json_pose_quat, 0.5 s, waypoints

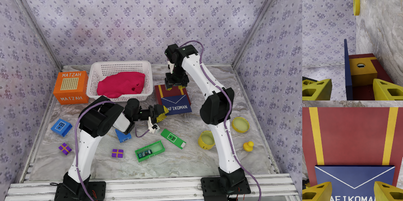R 446 -121 145, 10 2 -99, 12 -99 -1, 45. L 336 -71 73, 12 -99 -12, 1 12 -99, 44. Camera -122 35 848, 57 -4 -82, -4 -100 2
{"right": {"position": [0.446, -0.121, 0.145], "rotation": [0.006, -0.997, -0.062, -0.053], "gripper": 0.045}, "left": {"position": [0.336, -0.071, 0.073], "rotation": [0.048, -0.038, 0.747, -0.662], "gripper": 0.044}}

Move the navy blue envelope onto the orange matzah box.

{"left": {"position": [0.341, -0.078, 0.075], "rotation": [0.047, -0.050, 0.746, -0.662]}}
